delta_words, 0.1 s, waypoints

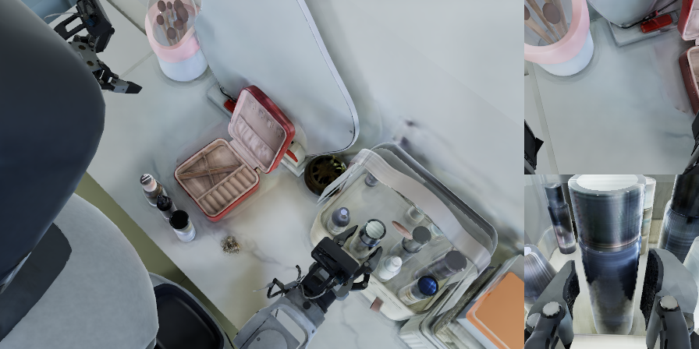R 182 830 200, 69 0 72, 72 0 -69, 49. L -261 796 541, 71 58 40, 50 -1 -87, 121. Camera 1021, 0 93 36, 100 0 0

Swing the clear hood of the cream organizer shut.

R left 22 up 1 near 24 tipaway 0 open 1
